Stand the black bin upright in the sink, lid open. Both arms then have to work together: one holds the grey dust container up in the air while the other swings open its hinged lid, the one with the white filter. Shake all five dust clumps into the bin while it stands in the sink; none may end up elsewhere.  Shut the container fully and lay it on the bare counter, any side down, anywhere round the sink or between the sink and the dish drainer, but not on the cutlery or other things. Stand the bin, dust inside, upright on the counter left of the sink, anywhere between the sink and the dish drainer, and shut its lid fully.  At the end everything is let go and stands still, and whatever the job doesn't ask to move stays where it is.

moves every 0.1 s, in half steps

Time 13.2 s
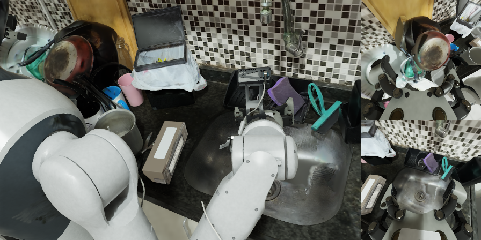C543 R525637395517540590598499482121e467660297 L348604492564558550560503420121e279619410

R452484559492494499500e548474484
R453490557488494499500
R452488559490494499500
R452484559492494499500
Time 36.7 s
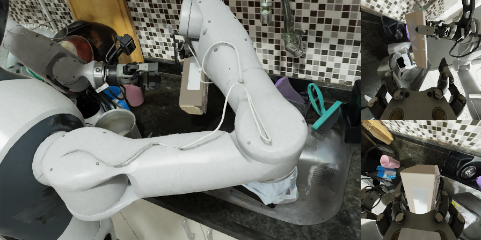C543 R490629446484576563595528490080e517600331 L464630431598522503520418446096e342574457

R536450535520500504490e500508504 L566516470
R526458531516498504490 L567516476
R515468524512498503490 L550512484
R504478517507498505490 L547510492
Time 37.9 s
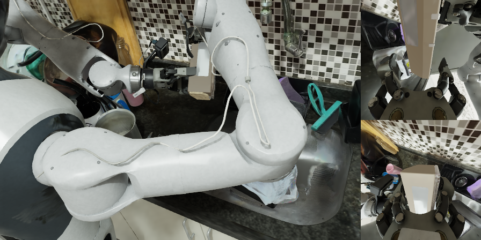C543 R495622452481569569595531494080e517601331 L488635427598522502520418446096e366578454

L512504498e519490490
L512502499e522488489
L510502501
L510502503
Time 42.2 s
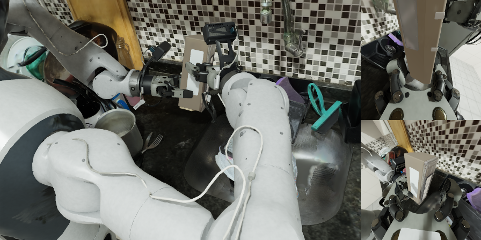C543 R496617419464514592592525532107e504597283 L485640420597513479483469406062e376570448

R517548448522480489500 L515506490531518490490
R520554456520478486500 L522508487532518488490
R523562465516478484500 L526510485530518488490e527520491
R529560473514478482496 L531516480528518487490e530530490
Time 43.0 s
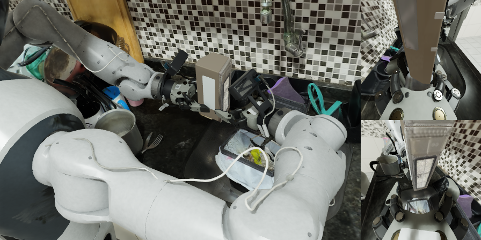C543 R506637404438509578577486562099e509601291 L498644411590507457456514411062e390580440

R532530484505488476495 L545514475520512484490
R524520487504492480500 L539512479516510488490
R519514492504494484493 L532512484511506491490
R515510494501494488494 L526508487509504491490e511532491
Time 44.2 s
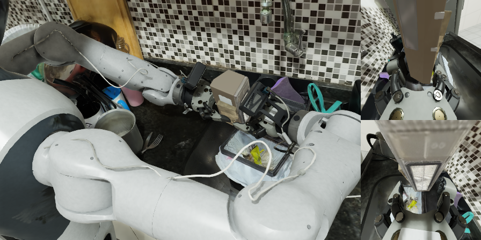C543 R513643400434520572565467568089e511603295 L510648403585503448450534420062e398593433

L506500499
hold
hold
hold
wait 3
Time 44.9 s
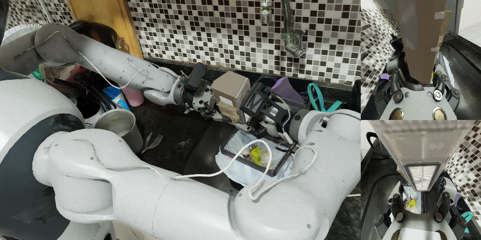C543 R513643400434520572564466569089e511603295 L511648403585503448450535421062e399593433

R500500500500500500489 L498496498
R498498500500500500489 L499494496
R498498498500500500494 L499490496498500500490
L500486498
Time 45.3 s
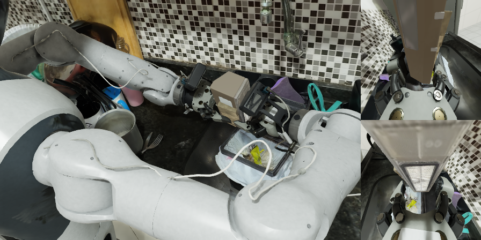C543 R513643400434520572564466569079e511603295 L510647402585502447450535421062e399593433

L498488498498500498490
R500498498500502500460 L500492500
R500498498500502500460 L500496502
R502500498500500500460 L500496502
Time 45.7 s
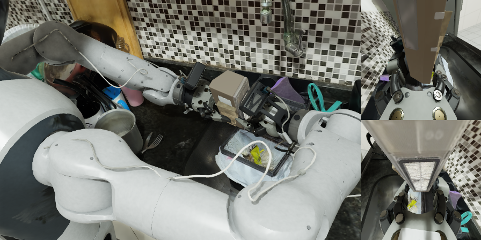C543 R513642399434520572565466568061e511603295 L510646402585501447450535421062e399592433

R502500498500500500460 L500496504
R500502500500500500460 L500498504
R500502500500500500460 L500498504
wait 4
R509510493496502498490 L500504502503498506490
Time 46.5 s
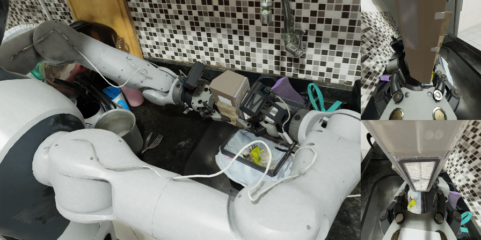C543 R513643399434520572565466568061e511603295 L510646402585502447450535421062e398591433

R518518488495502495490 L500508502507496511490
R533526480491504493490 L502510502512492518490
R537528474489504493490 L502510500514490520490
R541526475489504491490 L502506500516490520490e489456505
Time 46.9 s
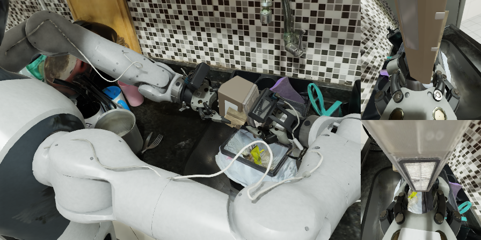C543 R520649395438529572565467569061e511603294 L510649402586517453450535421062e398583432

R544524473489506489490 L502502500517490522490e487458504
R542514473490506487490 L500492500518490520490
R542508469488508484490 L498484498518490520490
R544508469488508482490 L499484496518490520490
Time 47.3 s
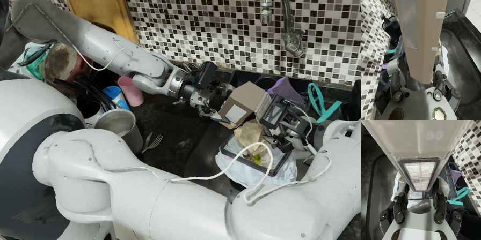C543 R529653389445542572565467569061e510602293 L510648402585537462450537422062e396574431

R544508467488506482490 L503486492518490520490e493464493
R544518469490506485490 L507496491518490520490e497480494
R541522475493506489490 L509500491518490518490
R541530477495504491490 L511506489520490521490
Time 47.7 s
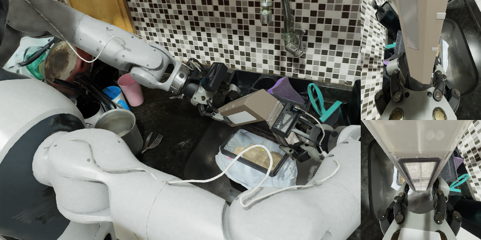C543 R538658383453553570564466569061e509601292 L511647400580554474449539423062e396568428

R541534481495504491490 L511510491520490521490
R538538487497504492490 L511514493520490521490e514508484
R536542488497502492490 L509516491520490521490e516520488
R527536491 L509516491514492516490
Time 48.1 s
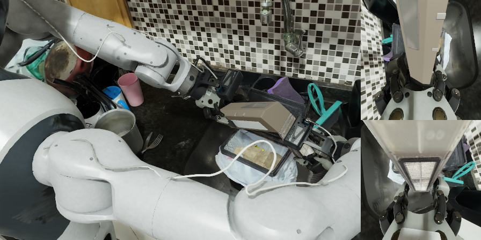C543 R545666379457557570564464568061e511603295 L512650399573567488448542425062e399567423

R521528495499502496490 L509514493511494511490
R510498497 L502492496505496507490
R502466500 L502468498e492502517
R502486502 L502490498e493522525
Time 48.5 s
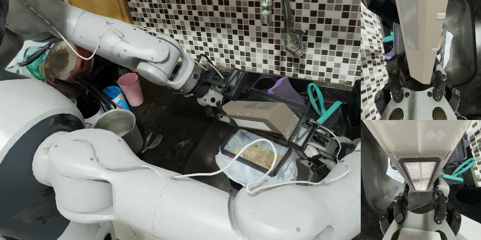C543 R548666379459559570564464568061e511603296 L513647398570571492448544426062e400568422

R500522502 L502528496
R498508502 L498516498
R500472504 L498480500
R500476504 L500482500e494508515
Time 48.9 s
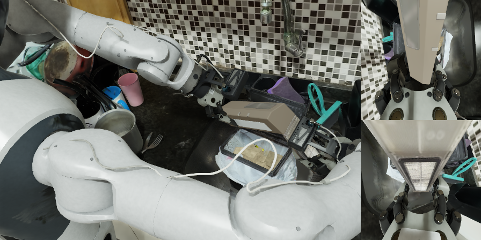C543 R548666379459559569564464568061e511603296 L513647398570571492449543426062e400570424

R500496502 L500504498e498524518
R498512500 L499520496
R498510502 L498518498
R498508504 L500516500
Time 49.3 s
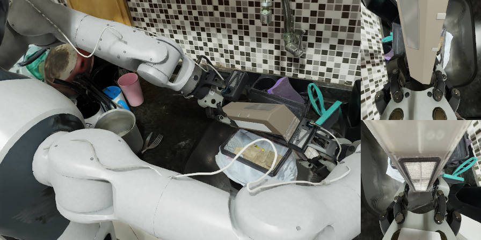C543 R548667378459559569564464568061e511604296 L513649398571570492448543426062e400573427

R500508504 L500516500
R500508504 L500516500e501522508
R500506504 L500514500e501522510
R498502504 L498510498
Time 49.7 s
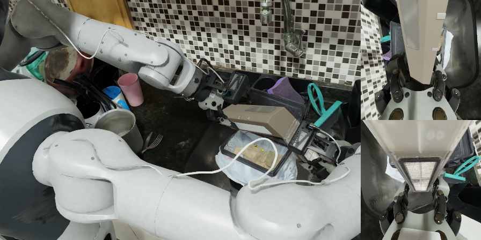C543 R548669378459559569564464568061e511604297 L513651398571570492448543426062e400576428

R498498504 L500506500
R498498504
R498496504
R498496504
R498496504
R498496504
R500496504
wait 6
R492484503502498502490 L496494501495504495490
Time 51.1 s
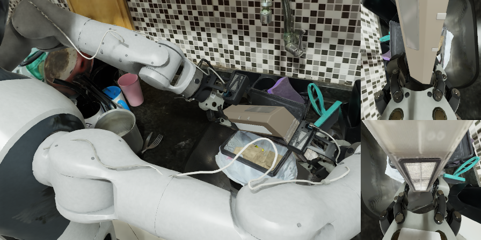C543 R547669379459559570564464568061e511604297 L513651398570570492449543426062e400576428

R481470506 L494488503489506489490
R469456510503498506490 L489482505484510482490
R460448513503496508490 L487480506478512479490
R470466510501498506490 L489488505486508486490
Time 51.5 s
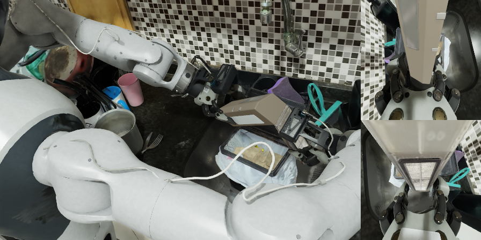C543 R541659382454554570564465568061e510602293 L512647400578559480449541424062e394578436

R470472512503498506490 L489490505486508486490
R460462517507496511490 L489486505480510479490
R468472512503496506490 L489490505486508486490
R468478514503496506490 L489492505488508486490e486504514
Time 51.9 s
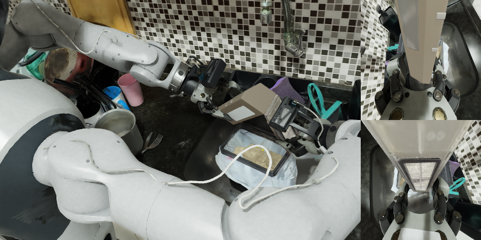C543 R534652386449548572564466568061e509601291 L511645401583547469450539423062e390582441

R457466523507496511490 L489488505483510478490e484510514
R468478516505496507490 L489494505488508484490
R468482516505496509490 L494496501486508484490
R457472525510494513490 L496490501481512477490
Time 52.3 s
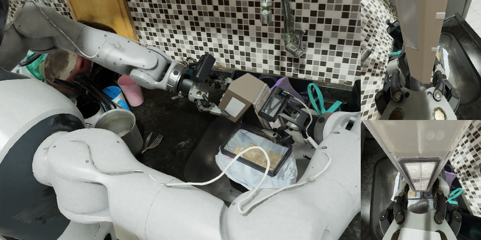C543 R526645391444539573565466568061e509601291 L510642402587530460451538422062e388585443

R468484516507496509490 L494498499488508486490e502510498
R472490515505496509490 L496500500489506489490e509502491
R467484520509494511490 L500496498488508484490
R465486520509494511490 L500500498488508484490
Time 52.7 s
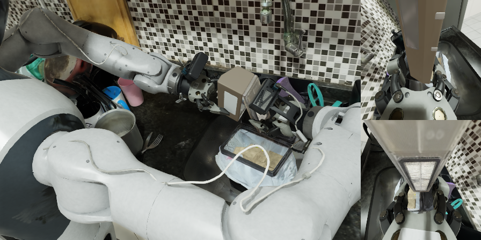C543 R520641395439530573564465568061e509601292 L510641402587516454451536421061e389588443

R479498509503498506490 L498504498493506493490
R483500508501498506490 L498504498495504495490e514498488
R481496510503496506490 L500500498493504493490e518496484
R482496512505496507490 L500500498495506493490
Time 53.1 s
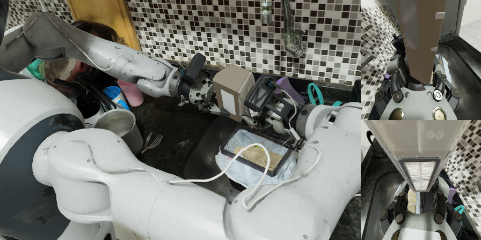C543 R516639397436524573565466568061e510602293 L510641402586508450451535420061e391591441

R485498508503498504490 L500500498497504494490
R487502506501498504490 L498504498497504496490
R487502504 L498502498497504496490
R489502505500498504490 Le514494488
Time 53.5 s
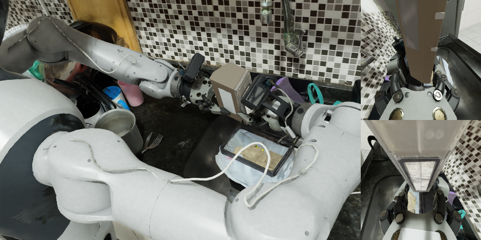C543 R514637399434521573565466568061e510602293 L510641402586504448451535420061e392593440

R490504503500498504490 L498502498496502498490e514490486
R492502503501498504490 L500502498498502498490
R490500503 L500500498498502498490
R492500503
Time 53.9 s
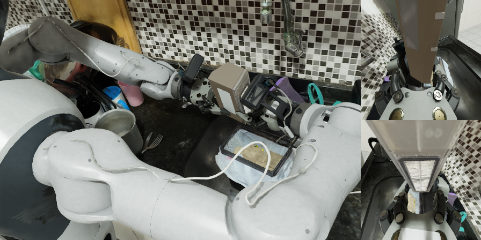C543 R513637400434519573565466568061e510602294 L510641403585501448451535420061e393592439

R492502501
R492502501 L499500496
R492502501 L499500496
R494502501 L499500496
R494502501 L499500496
R494502499 L499500496
R494502499 L499500496
R494502499 L499500496
R496502500
R496504500
R496504500
R496502500
R496502500
R496502500
R496502500
R496504500
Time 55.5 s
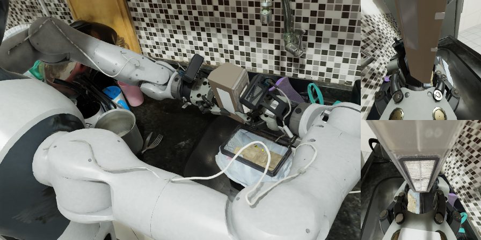C543 R513637400434519572565466568061e510602294 L510641403585501448451535420061e393593439

R496502500500500500522
R496502500500500500522
R500504498500500500519
R508506497 L500498496
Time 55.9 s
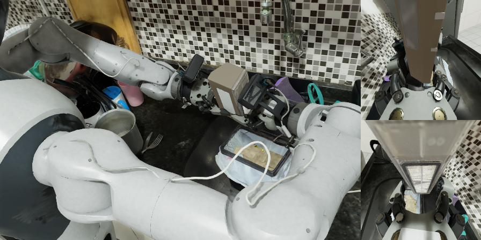C543 R512637400433517572565466568082e510602294 L510641402585502448450535420061e393593439

R506506499
R504504500
hold
R509500493 L480490516
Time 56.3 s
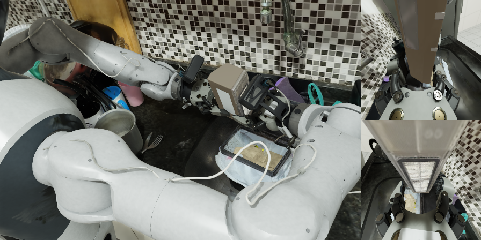C543 R512637400433518572565466568082e510602294 L509641402585501447450534420061e393591439

R514498486 L458484529
R521500478496506501500 L444484543505496509490
R525502475492514503500 L440490545508494519490
R523502477492514503500 L449488538508494517490e462426515
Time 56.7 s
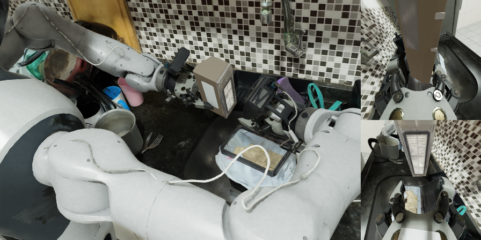C543 R516637396437520575569469566082e509601291 L499639409586509450450532420061e385581445

R519506476487520504495 L453494535511492522490e465424506
R521510476483528506495 L452504532514490532490
R522512470481530508494 L449500536514488534490
R522512470481530508500 L451498534514488532490
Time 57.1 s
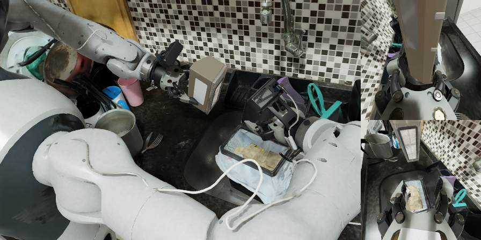C543 R521640392452527583582480554076e504597283 L489640416585533458449527418061e377566445

R520512470483530506495 L451502534514488534490
R520510472483530506500 L451504534514488534490
R520512472481530508494e469454470 L451506536514488532490
R522510472483530506500e473450476 L451510534514488532490e474456485
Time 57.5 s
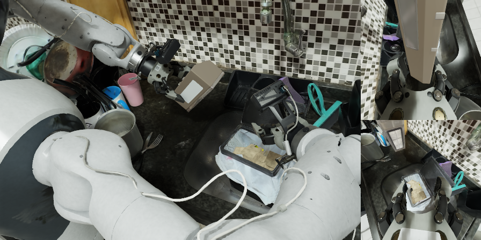C543 R526642387470535589593490536070e498591276 L479642422576557469450522416061e372554441

R520516470481530506495 L453516535514488534490e480464483
R518514470481530506500 L456518531512488532490
R517514476481530506495 L456524531514488532490
R515516478483530506500 L452532530514488534490
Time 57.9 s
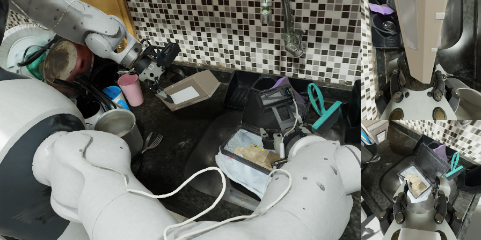C543 R531646382488546588599498514064e492583272 L470647428562576482453517413061e371549437

R510518481483530506495 L454538533514488534490
R510520485483530506500 L456542533514490534490
R505522491485530506500 L458544533514490534490
R503526492487532504500e490472503 L457544535514488534490
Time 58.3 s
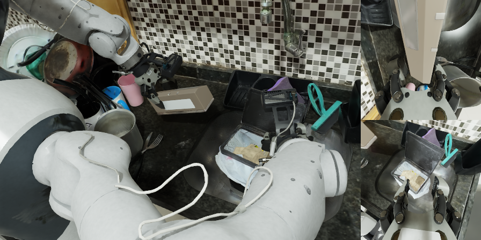C543 R534651380507556583599502490060e488578270 L460657434541591493456513411061e376547432

R499530496487532504500e493476505 L455546535514488534490
R494534497485530504500 L457548535514488534490e531520494
R494532503487528504495 L462558528512490530490e532532504
R493528505489526505495 L473562519509492521490
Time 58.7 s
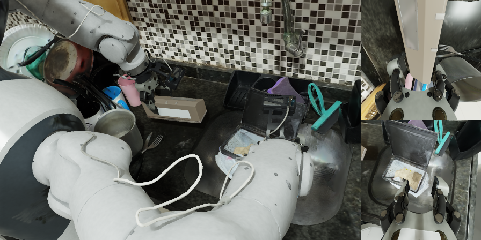C543 R535658378524564573594503467057e488576271 L452667440521598504461512409061e382551431

R491518505494518503500 L480546512504494515490
R491516507496514503500 L491540509503498506490
R495518505494518503500 L499540508
R493518507496516503500 L496540503e505532523
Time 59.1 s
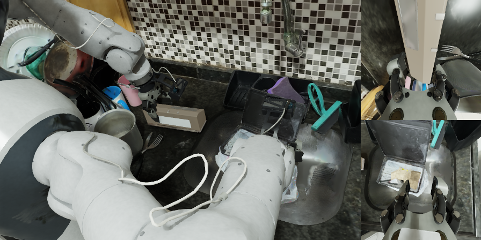C543 R535662378533568566589502454056e490577272 L450676441516598506461512409061e386556432

R491512507498510502500 L495530505e499530524
R496516503496514501500 L500514502
R496518503494516503500 L500506502
R493516507494512503500 L498506502
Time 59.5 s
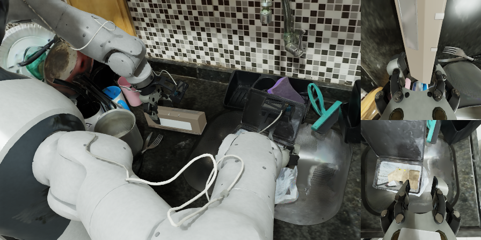C543 R535665378539571559583501444056e493580274 L451678441516598507461513409061e386559434

R495510507496510501500 L496506501
R495508507498508502500 L496506501
R495508505498508502495 L496506501e494510513
R496508503498508502495 L496506501e492510513
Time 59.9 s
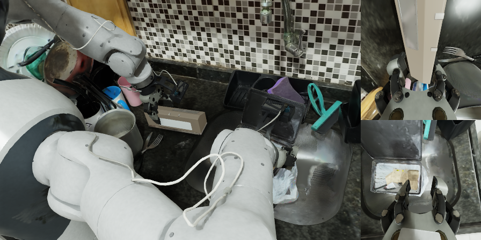C543 R535667378543573554578500438053e495582275 L451678441517598507461513409061e385559435

R495510505498508502500 L496506501
R497508506498508502500 L496506501
R495504505 L494506501
R497500506 L494506501
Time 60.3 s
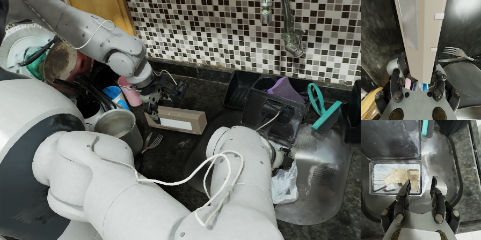C543 R534669379544574551576500435051e497584277 L451678441517598507461513409061e385560436

L494506501
L494506501
L494506501
L494506501
L494506501
L494506501
L494506501
L494506501
L494506501
L494506501
L494506501
R503518506 L494506501500500502519
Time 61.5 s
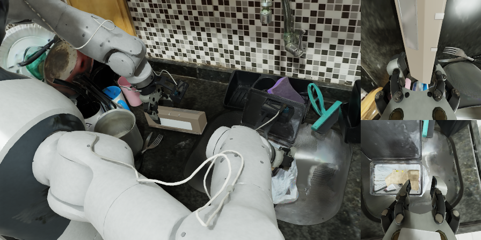C543 R535669379544574551576500435051e498584277 L451678441517598507461513409062e385560436

R509534511 L494506501500500502519
R503530506 L496506501500500502517
R503526506 L498500504
R505528509
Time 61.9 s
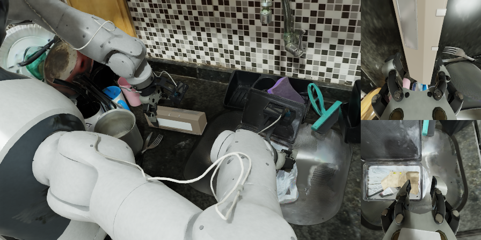C543 R536674381544574551576500434051e501588280 L450679441516599506461512409080e385560436

R503530508
R501524506
R501518504
R502516502
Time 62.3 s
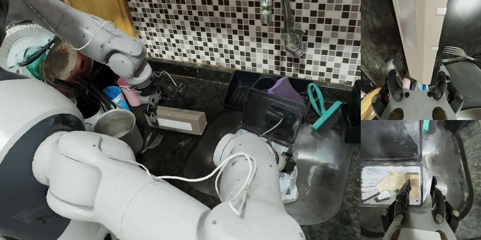C543 R537678383544574551576500435051e503591282 L450679441516599506461512409080e385560436

R502514502 Le495506509
R502512502 Le495506509
R502512502 L502500496
R502512502
